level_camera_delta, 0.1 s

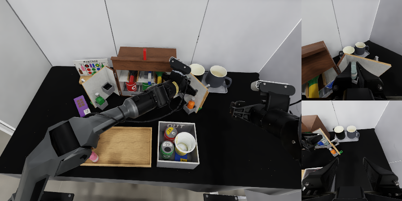R 297 403 255, 9 69 72, 99 2 -14, 70. L 144 458 424, 58 42 70, 77 0 -64, 12. Camera 638, 0 82 57, 100 0 0

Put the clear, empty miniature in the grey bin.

R500500500500500500501 L500486498501500498496
